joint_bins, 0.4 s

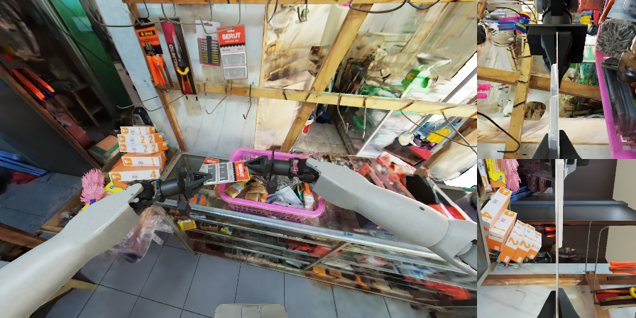R joints -43 -48 61 107 31 30 0, 532 36 271, 15 99 -1, 0 1 100, 2. L joints 0 66 -19 -117 -34 -39 -6, 474 167 271, 32 -95 1, 0 -1 -100, 6. Torso joints -41. Base. Head 0 46. Camera 158 61 679, 70 1 -71, 0 -100 -1

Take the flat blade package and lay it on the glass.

128 128 127 128 126 128 127 90 128 128 128 130 125 130 130 0 128 128 128 128 128 128
